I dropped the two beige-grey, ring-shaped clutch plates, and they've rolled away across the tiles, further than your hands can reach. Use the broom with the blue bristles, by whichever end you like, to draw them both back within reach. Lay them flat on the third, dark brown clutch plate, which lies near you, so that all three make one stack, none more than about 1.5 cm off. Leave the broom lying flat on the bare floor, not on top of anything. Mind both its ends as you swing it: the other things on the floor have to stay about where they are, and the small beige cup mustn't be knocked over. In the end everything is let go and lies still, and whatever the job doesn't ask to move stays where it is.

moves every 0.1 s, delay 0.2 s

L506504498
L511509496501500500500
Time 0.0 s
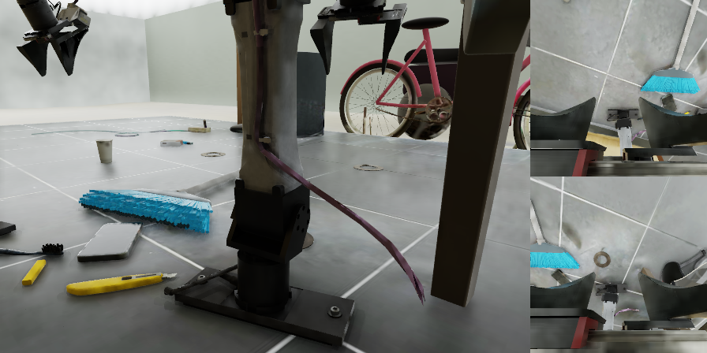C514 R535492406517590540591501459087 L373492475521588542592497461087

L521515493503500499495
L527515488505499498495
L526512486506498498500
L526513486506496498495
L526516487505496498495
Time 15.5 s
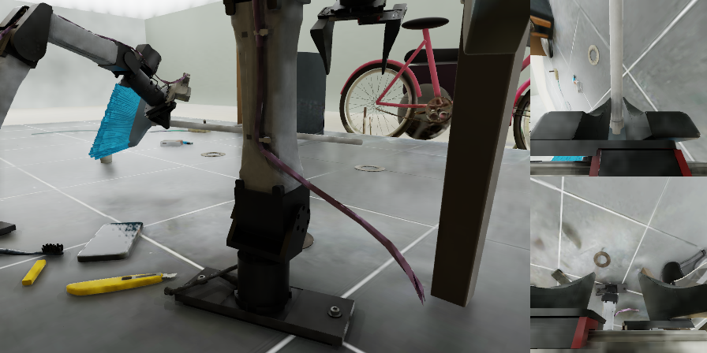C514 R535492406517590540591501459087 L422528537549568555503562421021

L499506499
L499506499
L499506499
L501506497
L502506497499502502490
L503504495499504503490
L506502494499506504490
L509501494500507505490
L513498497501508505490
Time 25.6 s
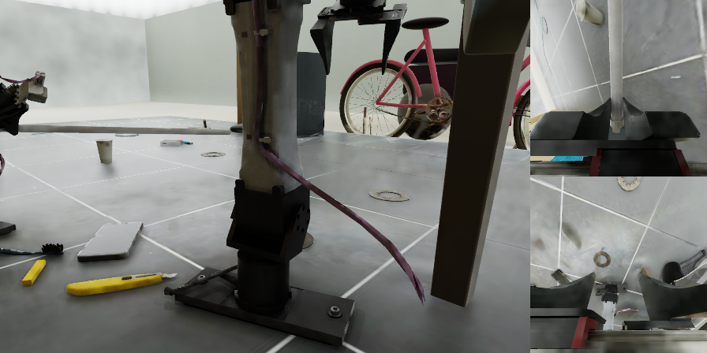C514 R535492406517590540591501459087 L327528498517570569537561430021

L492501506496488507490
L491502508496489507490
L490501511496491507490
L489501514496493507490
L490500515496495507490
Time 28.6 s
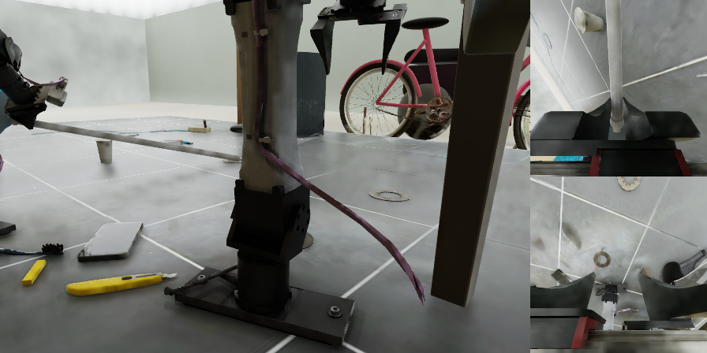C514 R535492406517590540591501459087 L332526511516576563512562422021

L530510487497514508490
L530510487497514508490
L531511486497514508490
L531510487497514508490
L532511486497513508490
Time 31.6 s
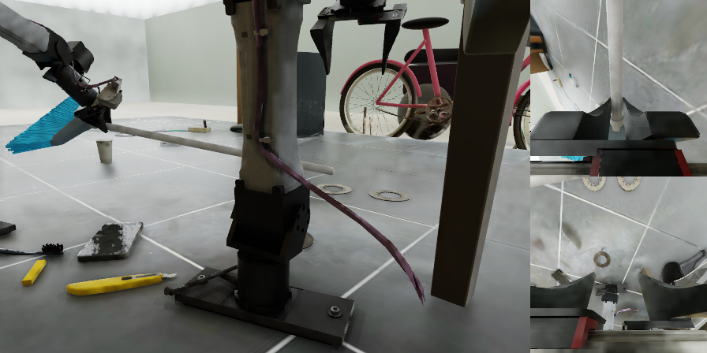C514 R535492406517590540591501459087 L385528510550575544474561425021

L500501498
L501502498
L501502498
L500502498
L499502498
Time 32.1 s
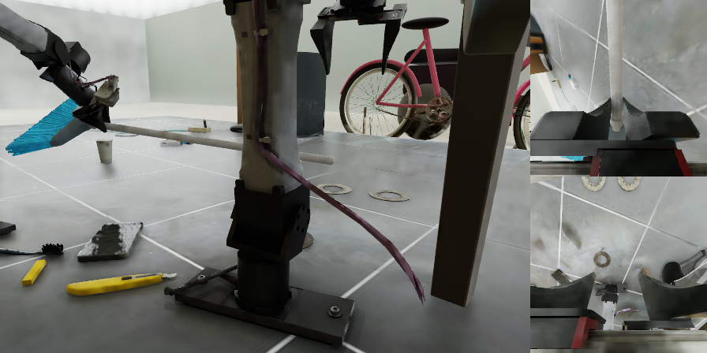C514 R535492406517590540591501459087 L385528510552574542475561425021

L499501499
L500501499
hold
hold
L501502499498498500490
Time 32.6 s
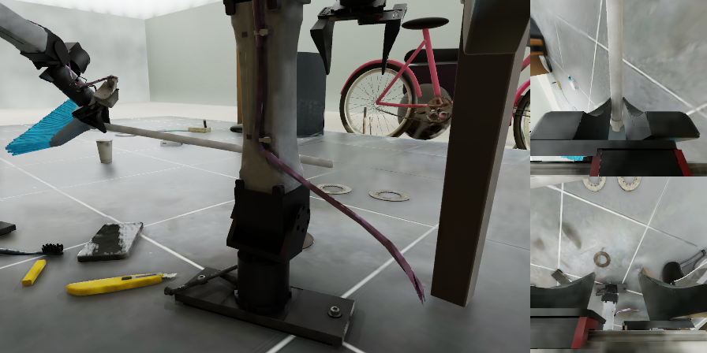C514 R535492406517590540591501459087 L385528509552574541473560425021

L502503499497496499490
L505507500493492498490
L506509501489488497490
R501501501 L508512501485484496490
R502503503 L509514500483482496490
R505506506 L509514500482480496490
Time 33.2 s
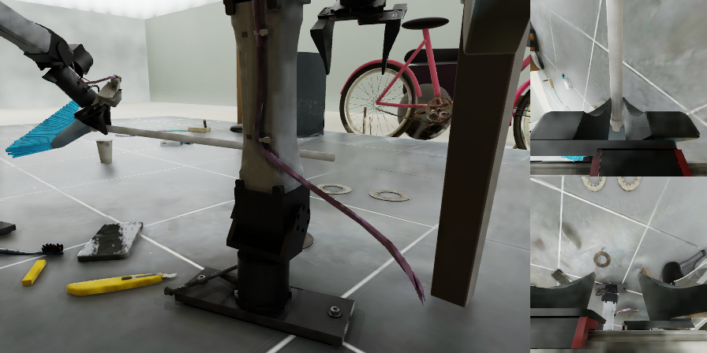C514 R535492406517590540591501459087 L387531510551577537483552416021

R507509509 L508514499481479496490
R510515512499501500500 L508514500481479496490
R512519514 L509513500482479496490
R515522516499502501500 L509514500482479496490
R516524518 L510514498482479496490
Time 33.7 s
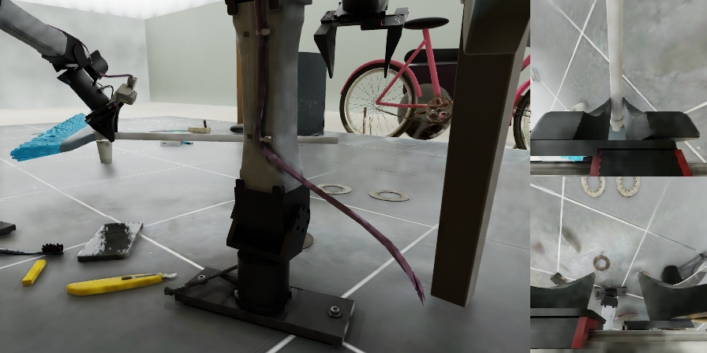C514 R539496411518589542591500459087 L391537510549583529505530405021

R519527520500503501493 L510514498481479496490
R520529521500503501493 L510514498481479496490
R521530521499504501494 L511517499483481496490
R521531521499504502500 L512520498485482497490
R521531522499504502500 L514529497488487498490
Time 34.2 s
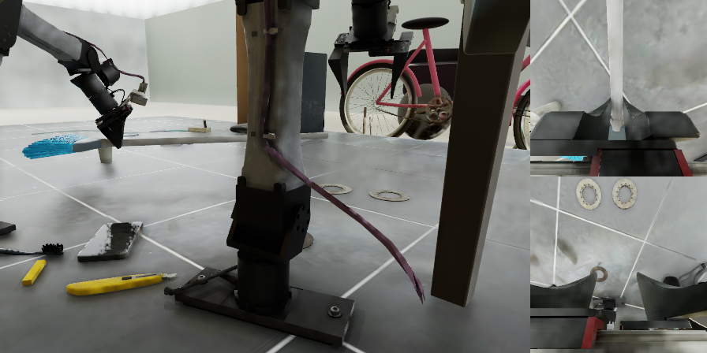C514 R546504420520588544591500458080 L394542510547585521527509404021

R521531521499504502500 L515536497491490498490
R521531521500504501495 L514541497494494499490
R521531521500504501495 L510547490494496500490
R521531521499504501495 L506547485493498502490
R521532521499504501500 L504542484493498502490
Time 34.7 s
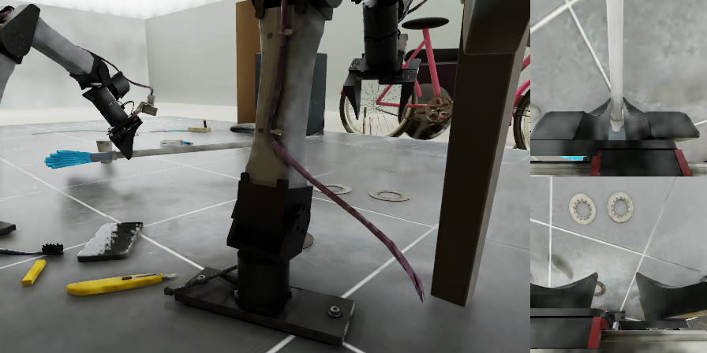C514 R556516432522586545589501455074 L399554513549585521538502407021

R523531522500504501500 L501531485494499502490
R524527522500505500500 L500525486495499502490
R525525523501505500495 L500522485494499502490
R526521526502505499495 L499522484493499502490
R527518526503504498494 L499521484493499502528
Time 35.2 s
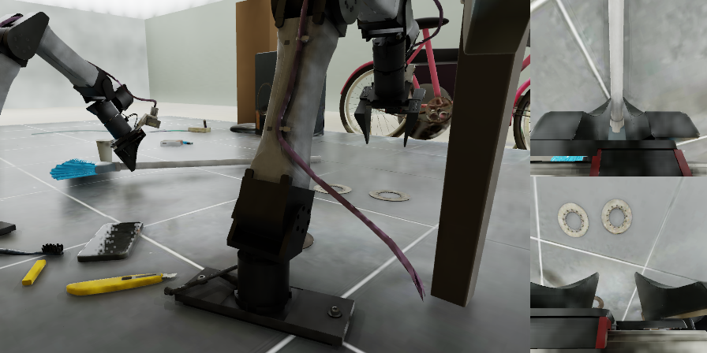C514 R563529441522588543588502453071 L400559514549585522538502408021

R528518527503504498500 L499521484493499502528
R528519527503504498500 L498516484493499502523
R528520527503505498500 L497511484494499503500
R526519525503505498500 L495497485495499503500
R526518524502505498500 L493483485495499503500
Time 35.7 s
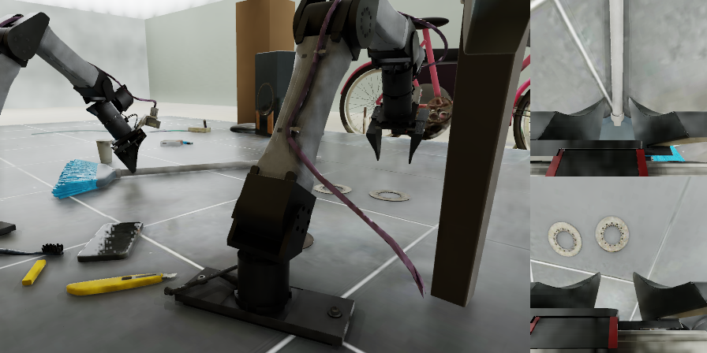C514 R572540452524586545587502450065 L400559513549584521538500408047

R523514520502504499494 L493467490498499502500
R520510516502504499494 L495454500503499501500
R516506512502503498500 L496450503505499500500
R512501509502503498500 L497462503505500500500
R511500508502503498500 L496471501504500500500
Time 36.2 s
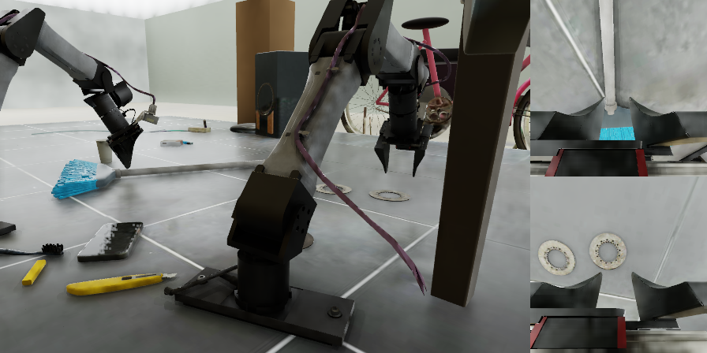C514 R579548459525586545585502448060 L399551508547587514538494408047

R511500508502503499500 L495476499
R511501507502502499500 L494475500503499501500
R509503506 L494473502504499501500
R508502505 L494474502504499501500
R508501505 L493478501504499501500
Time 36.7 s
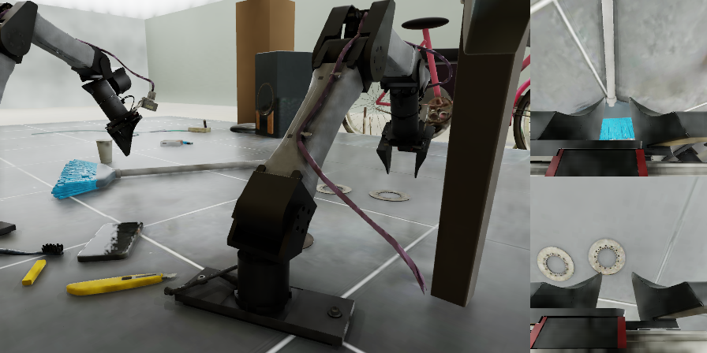C514 R580549461526585545585502447060 L399544508548587514538494408047

R508500505502502499500 L493480501504499501500
R508500505502502499500 L493480500503499501500
R509501506502502499500 L493479501503499501500
R509501505502502499500 L493480501504499501500
R508500504 L493484501504500501500
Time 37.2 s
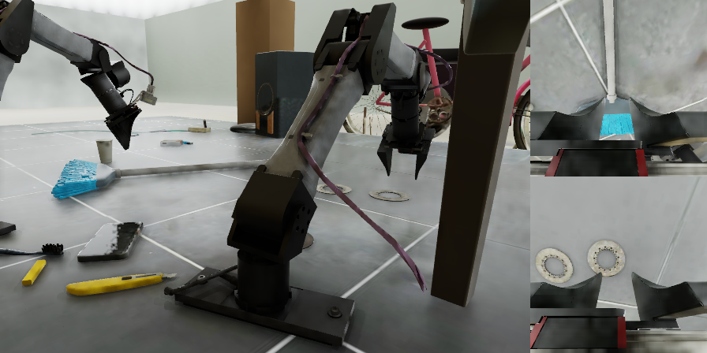C514 R581550462526585545585502447060 L399540508548587514538494408047

R507498504 L494487500503500501500
R507498503 L494488500503500501500
R507498503 L494488501503499501500
R505499502 L494489500503499501500
R503500502 L495490501503500501500
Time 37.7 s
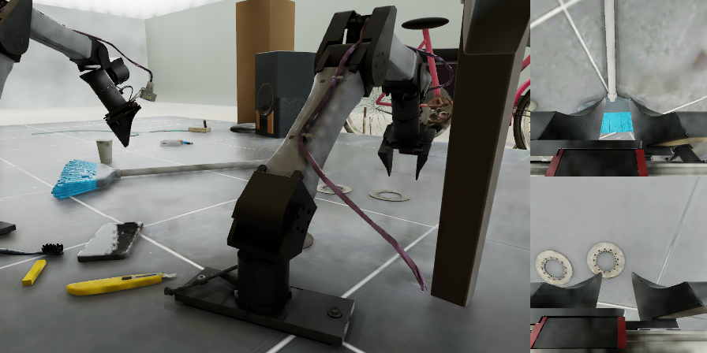C514 R582550462527585546585502447060 L398539508548587514538494408047

L496493501
L497498501
L497501500
L498502500
L498501500
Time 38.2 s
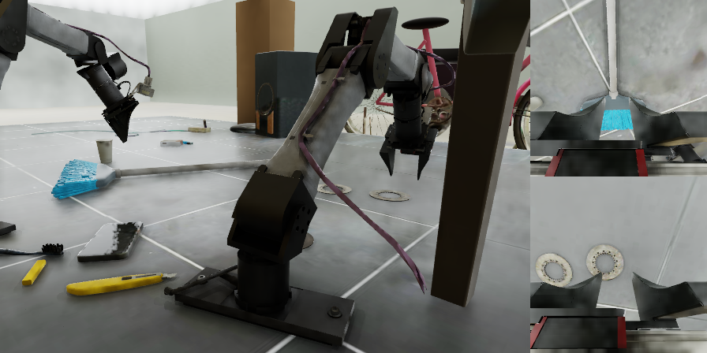C514 R583550463527584546584502446060 L398536508548586517538496408047

hold
hold
hold
hold
R496502503
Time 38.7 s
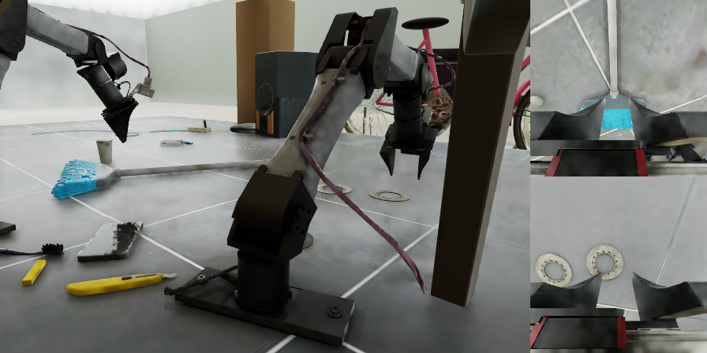C514 R583550463528584546584502446060 L397536508547586517538497408047

R491503506
R481508513500501499500
R469514520500500500500
R468516515
R465523512498500502500
R469527512
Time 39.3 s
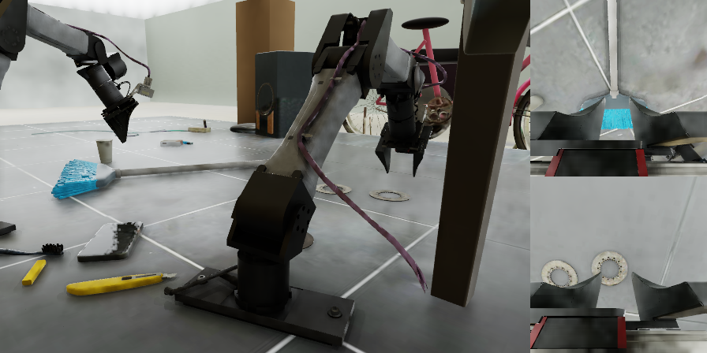C514 R578550470530581550584502446060 L397536508547586517538497408047

R474525503497501502500
R478525502497500502500
R482531499497501502500
R487533496496501502500
R487536493495500502500
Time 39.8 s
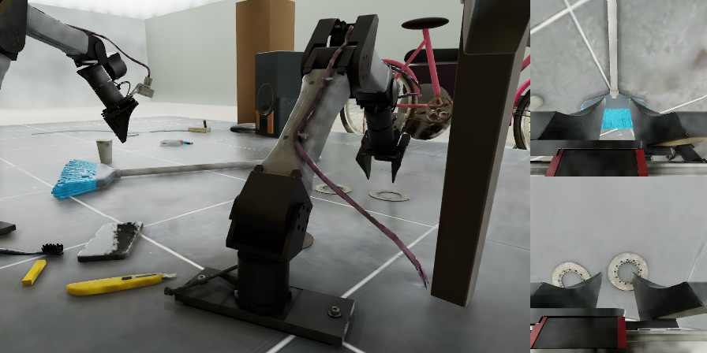C514 R572556475532580551583502445060 L397536508547586517538497408047

R488533493495499503500
R489528492495499503500
R489520493496499502500
R489516494496499502500
R489514493496499502494
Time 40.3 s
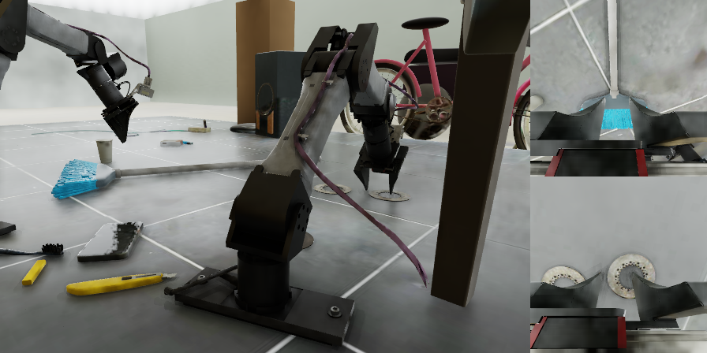C514 R572563475532580550583502444060 L397536508547586517538497408047

R489513493496499502494
R489514493496499502488
R489514493496499502488
R488513493496499503488
R489513493496499503488
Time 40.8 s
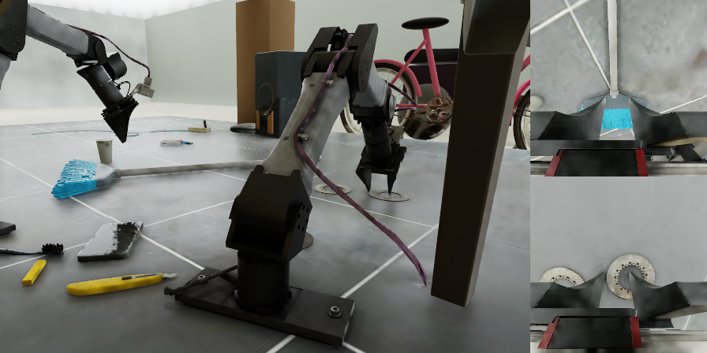C514 R572563475533580550583501444043 L397536508547586517538497408047

R490512493496499503488
R491513493496499503488
R492513493496499503488
R493512494497499503488
R494512494497499503488
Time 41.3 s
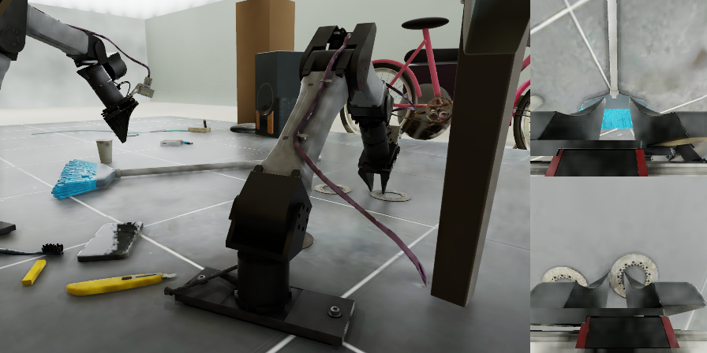C514 R571563475533580550583501444025 L397536508547586517538497408047

R494512493497499503494
R494512493496499503494
R494506493496499503494
R494500494497499503504
R495485495497499502500
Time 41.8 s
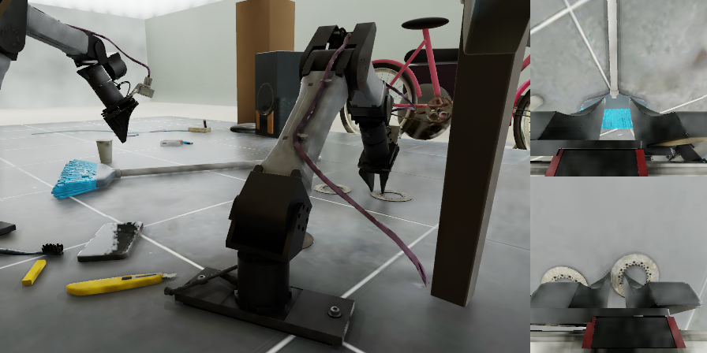C514 R571563475533580550583501444025 L397536508547586517538497408047

R497471498
R500466503
R504461510505499498500
R507461515508499496500
R509462518510499496500
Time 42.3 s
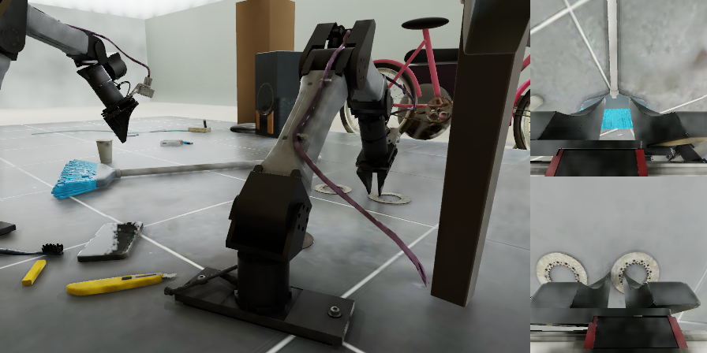C514 R567563468528587540583500444023 L397536508547586517538497408047

R509464518510499496500
R509464518510499495500
R509464518509499495500
R509464517509500495500
R508468515508500496500
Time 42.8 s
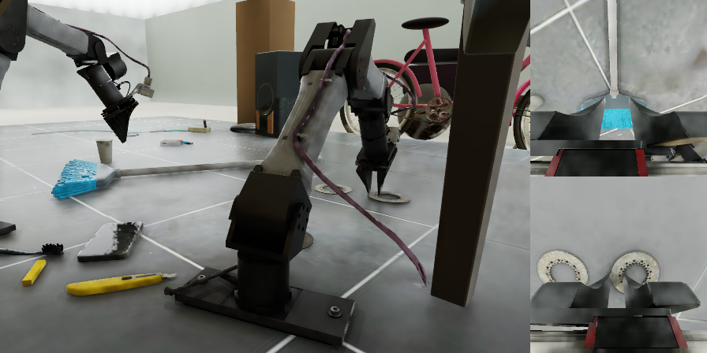C514 R568561469528587541583500444023 L397536508547586517538497408047

R504479509505499497500
R503484505504500498500
R502488503503500499500
R501488503503500499500
R501490502
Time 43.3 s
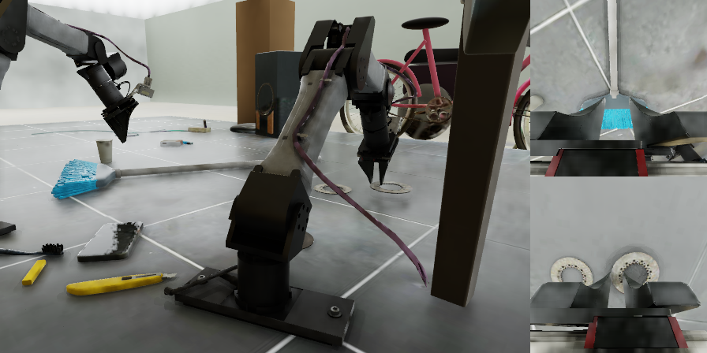C514 R569556472530584546583501444023 L397536508547586517538497408047

R501492502
R501497500
hold
R500502499
R500502499
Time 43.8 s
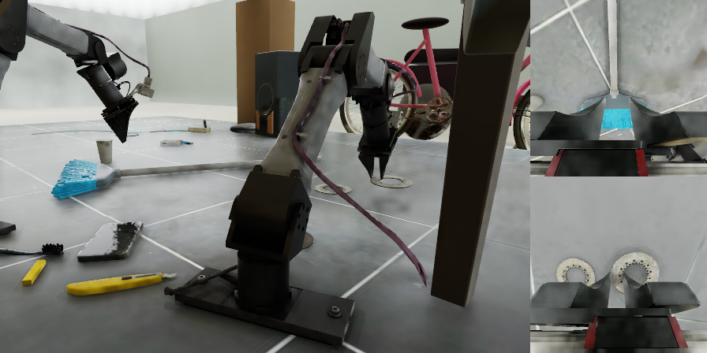C514 R569553473531582548583501445023 L397536508547586517538497408047

R500502499
R500502499
R500502499
R500502499
R500502499
R500502499
R500502499
R496502494499499500500
R492501489499498500500
R482501477499496500500
R474501469498494500500
R475502471497493501500
R474503471497492500500
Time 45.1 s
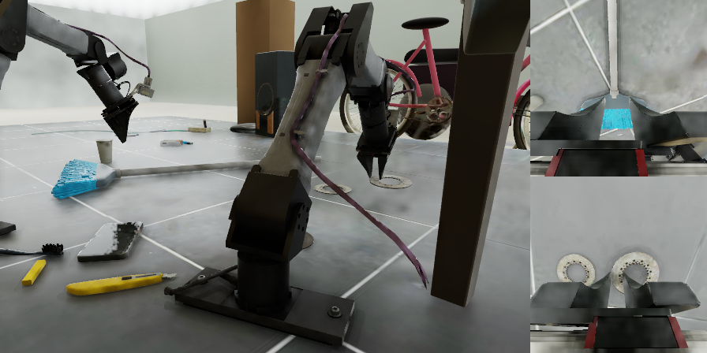C514 R566552468530581550584502445023 L397536508547586517538497408047

R471506469497491500500
R466508463496490501500
R474506473497491500500
R474505474497491500500
R472507470497491500500
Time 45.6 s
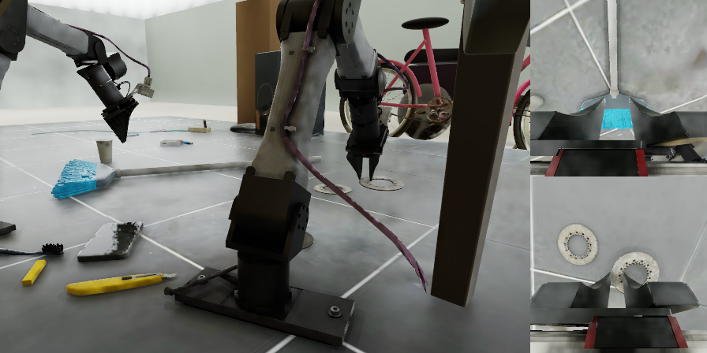C514 R556549456526581552588502452023 L397536508547586517538497408047

R467509463496490501500
R474508472497491500500
R475507473497491500500
R472509470497491500500
R467510463496490501500
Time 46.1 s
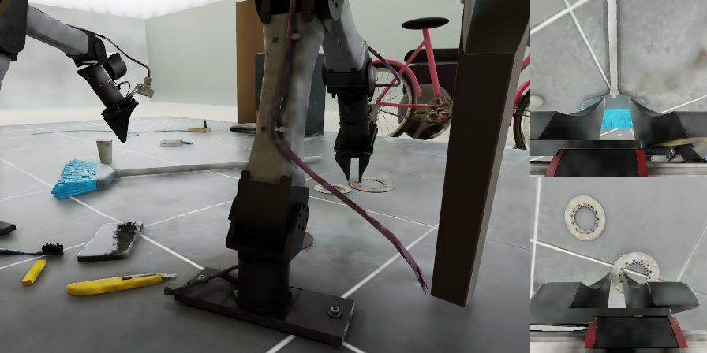C514 R546548445522581555591502459023 L397536508547586517538497408047

R475508473497491500500
R475508473497491500500
R472510469496491500500
R467511463496490501500
R475510471496492501500
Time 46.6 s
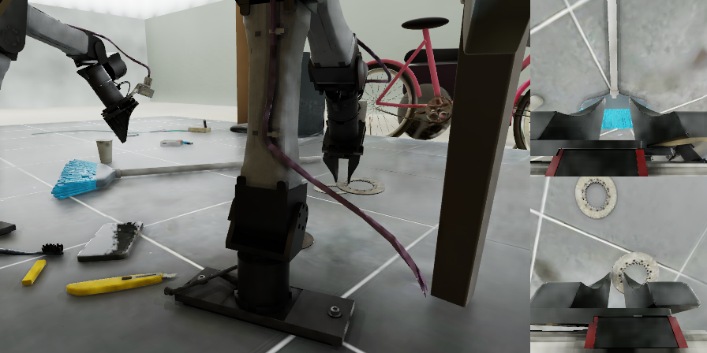C514 R536546433518580557594502467023 L397536508547586517538497408047

R475511470495492501500
R472513466495491501500
R467513460495490501500
R475512470495491501500
R475512471495491501500
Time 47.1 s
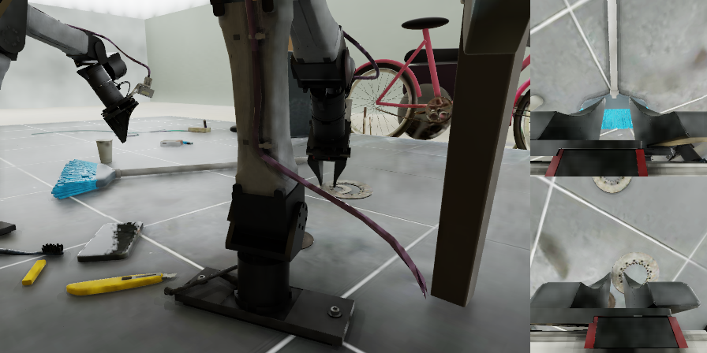C514 R526545421514580559597502475023 L397536508547586517538497408047

R472514467495491501500
R468514462494491501500
R476511471495492501500
R480512475495493501500
R482514476494494501500
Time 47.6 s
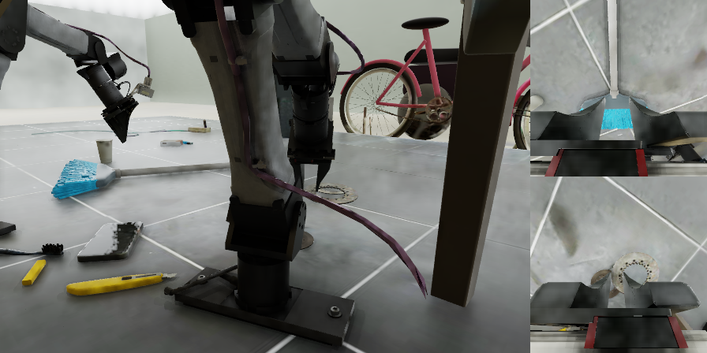C514 R517543412509579560598502483023 L397536508547586517538497408047

R482515476494494501500
R485514480495494500500
R487514482494495500500
R489515484494496501500
R491515485494497501500
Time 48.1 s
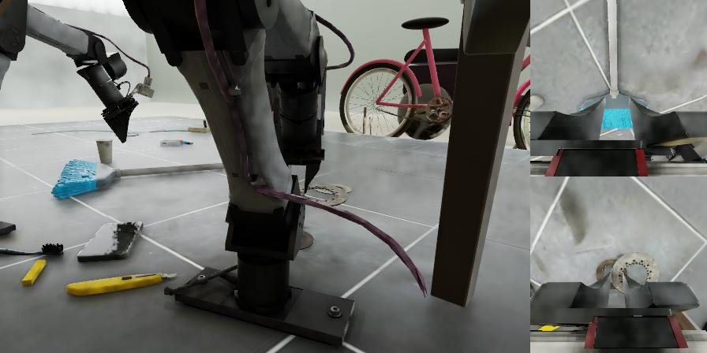C514 R511543405506579561599502489023 L397536508547586517538497408047

R492516485493497501500
R492516485493497501500
R492515485493497501500
R493515487494497500500
R495515490494498500500
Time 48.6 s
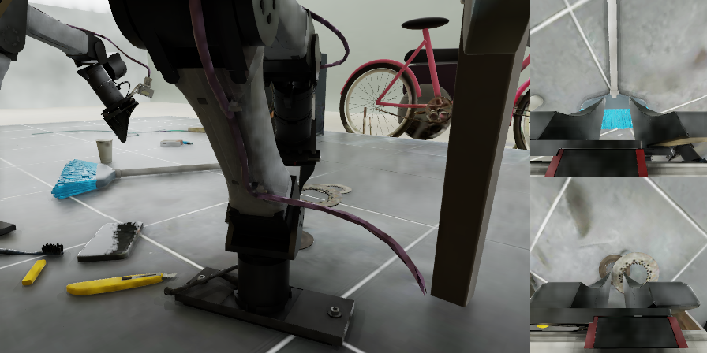C514 R509543402505579561600502491023 L397536508547586517538497408047

R497516491493499500500
R498516491493499501500
R499516491493499501500
R499516491493499500500
R499513493494500500500
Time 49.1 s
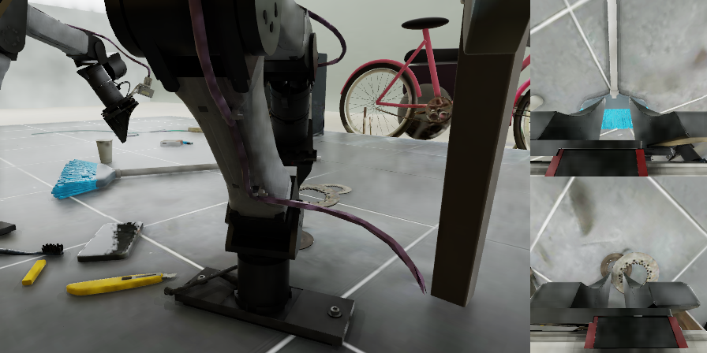C514 R508543401503579561600502492023 L397536508547586517538497408047

R500508496496500500500
R500505498
R500502499
hold
hold
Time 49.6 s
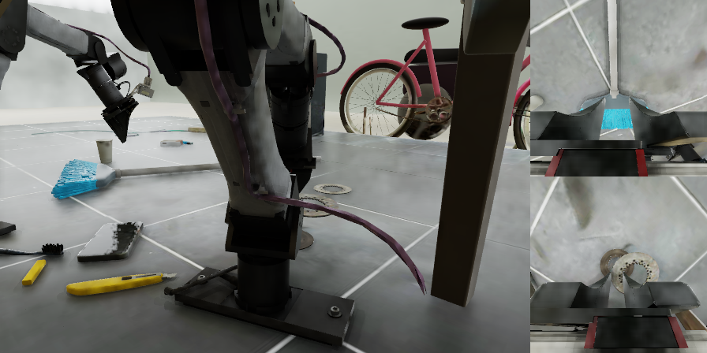C514 R507546400502582557600503492023 L397536508547586517538497408047

hold
R497503500
R494506501
R487514503
R482519506
R480524505500504501500
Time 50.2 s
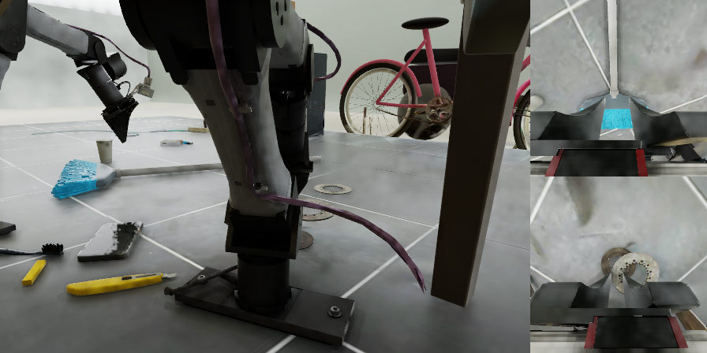C514 R504550400501582557600501497023 L397536508547586517538497408047

R483525504500507501500
R491522502500508501500
R497519500500507501500
R501513501500506500500
R501510502500505500500
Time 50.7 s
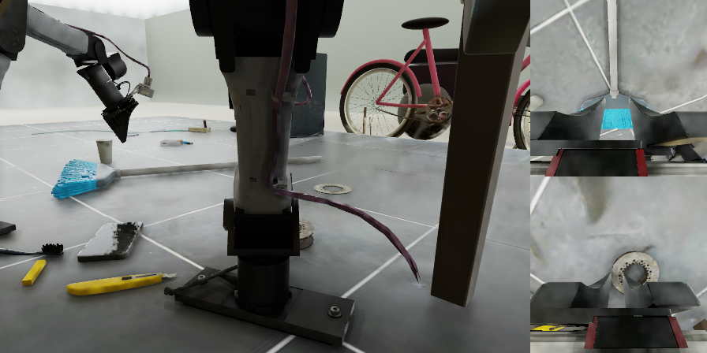C514 R497559401501582557600501496023 L397536508547586517538497408047

R501506502501504500500
R501502502501503501500
R501500502
hold
R501500502501502501514
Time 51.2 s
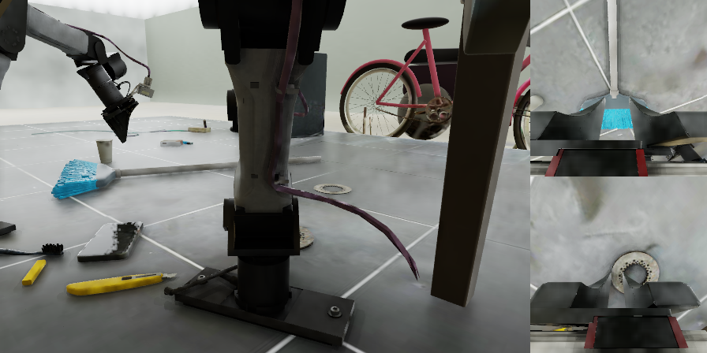C514 R497561401503583556600501494023 L397536508547586517538497408047

R501500502501502501514
R501500500500502501509
hold
hold
hold
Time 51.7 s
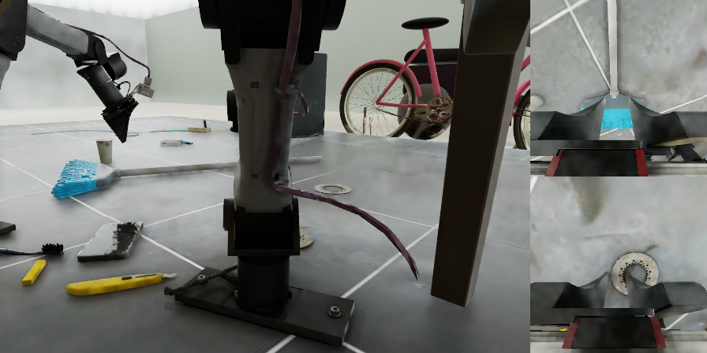C514 R497561402503582557600501493036 L397536508547586517538497408047

R500496500
R500491500
R501478503
R501463510503501500500
R506456529507502500500
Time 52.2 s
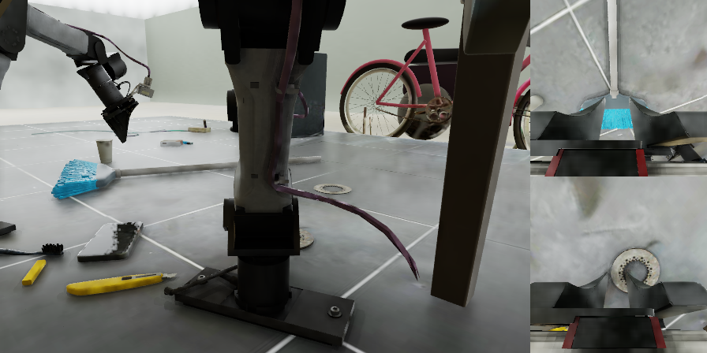C514 R497562398503585552600501493036 L397536508547586517538497408047

R512458541507502500500
R510472531505501500500
R510483532503500500505
R511486539503499500505
R514485549504500500500
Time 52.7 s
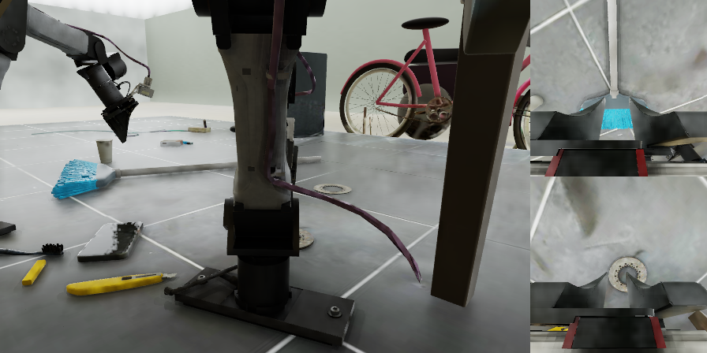C514 R502553409507585553599501486039 L397536508547586517538497408047

R509486536504498500500
R509486535504498500500
R512486541504498500500
R515486550504499500500
R510487537504499499500
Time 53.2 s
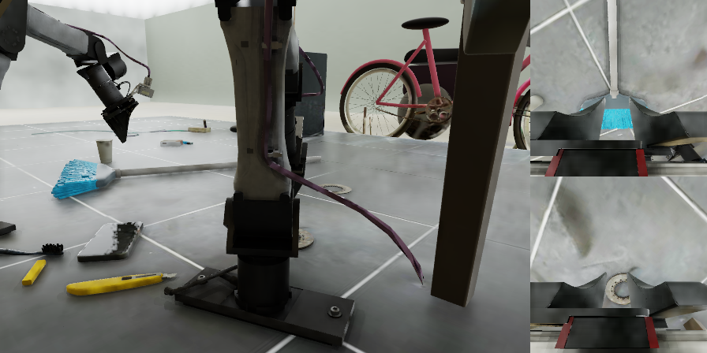C514 R508552422509585552598501482041 L397536508547586517538497408047

R510487537504499499506
R513487541504499499506
R518487550504500499500
R513488537504499500500
R512488538504499500500
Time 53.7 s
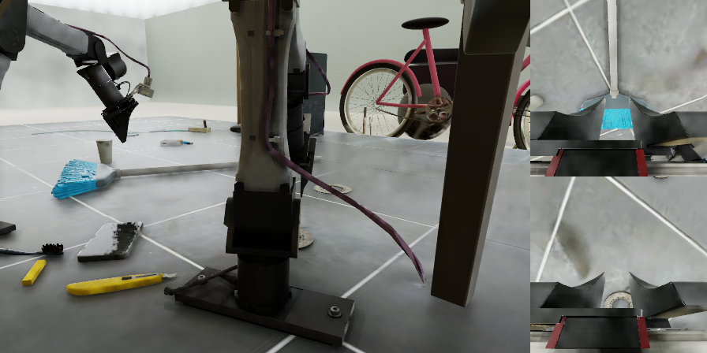C514 R512552434510585552598501479046 L397536508547586517538497408047

R513487542503499500500
R516488549503500500500
R512490535
R512490535503500500506
R514490539502500500506
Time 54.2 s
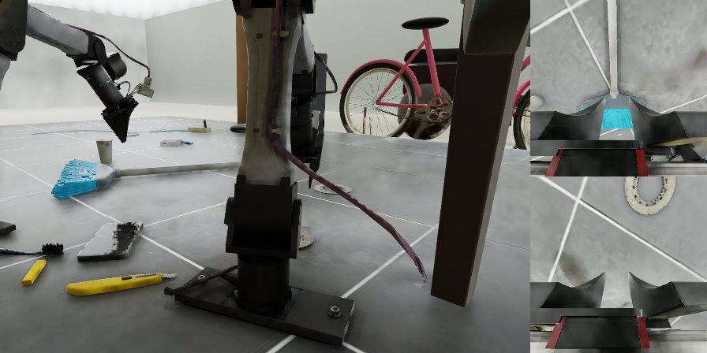C514 R518552449512585552597501476047 L397536508547586517538497408047

R517490548503501499500
R513491535
R513491534502501500500
R515490538
R519491547503502500500
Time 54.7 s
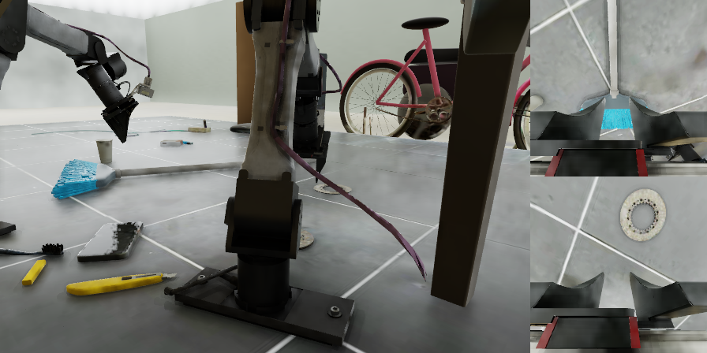C514 R522552460512585551597501474052 L397536508547586517538497408047

R513492534503502500500
R512493530502502500506
R511491529502502500506
R513491532503502499500
R512493526503502499500
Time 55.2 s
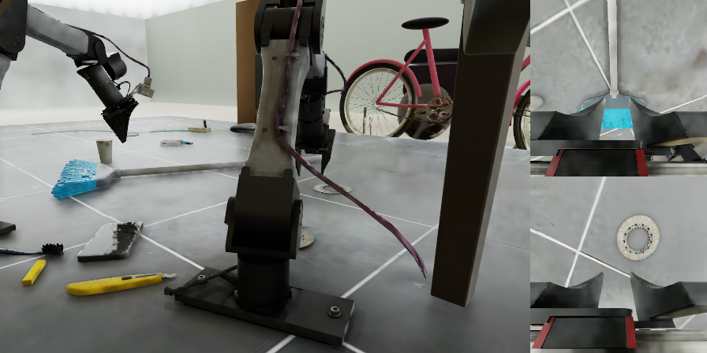C514 R528551474513585550596502472057 L397536508547586517538497408047

R511494522
R510494518
R509493516
R509493514501502499500
R508493514
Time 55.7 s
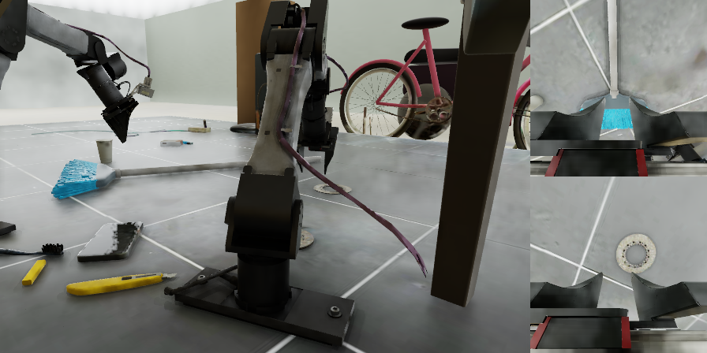C514 R530551480514585551596502471057 L397536508547586517538497408047

R509494515
R509495514
R508495511
R506495508
R505494507
